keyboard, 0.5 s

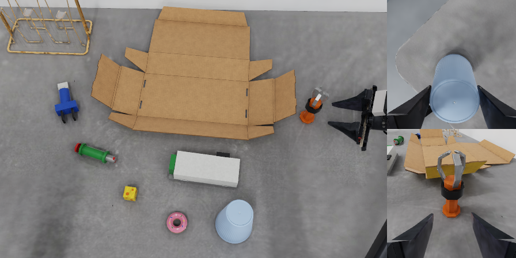R 364 799 451, -85 40 33, 35 -2 94, 53. L -532 739 198, -13 99 10, 66 1 75, 63. Camera 853, 1 89 45, 100 -1 0

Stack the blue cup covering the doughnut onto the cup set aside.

R> a1 f2 w2 x1 L> f2 x10
